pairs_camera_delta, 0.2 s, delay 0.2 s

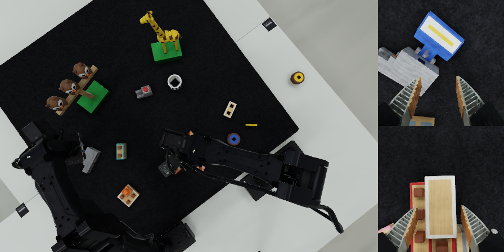R -47 126 749, -35 39 85, -63 -77 9, 51. L -413 84 749, -17 6 98, -21 -98 2, 41. Camera 833, 0 -6 -100

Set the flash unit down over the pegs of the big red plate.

R: position x=-2 y=+0 z=-28 rotation rx=-1.5 ry=-2.6 rz=-0.7 grip=+1 | L: position x=-3 y=+37 z=-5 rotation rx=+2.9 ry=+3.7 rz=-22.5 grip=-1
